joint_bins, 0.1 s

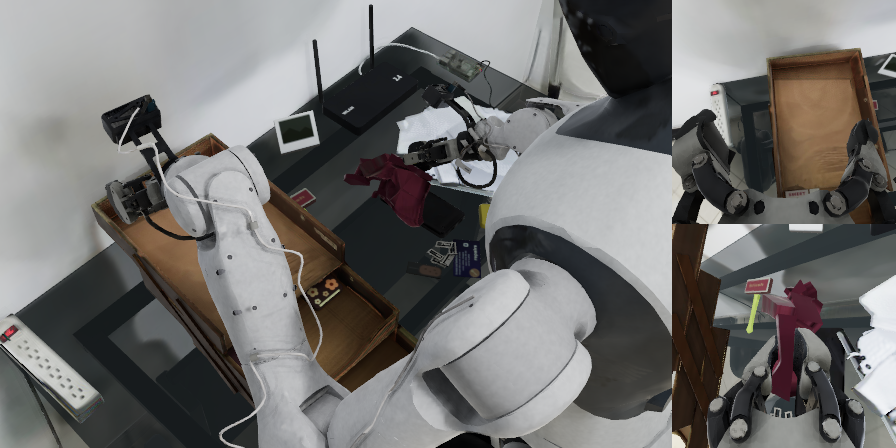R joints -92 -44 74 -105 -16 8 20, 451 -233 114, 76 40 -51, 9 -84 -53, 16. L joints 54 -68 -82 -112 64 8 -80, 558 243 358, 79 -12 -60, -16 -99 -1, 120. Camera -110 595 1137, 42 -47 -78, -74 -67 0

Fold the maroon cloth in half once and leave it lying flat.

128 129 129 129 129 126 128 26 128 128 128 128 128 128 128 255
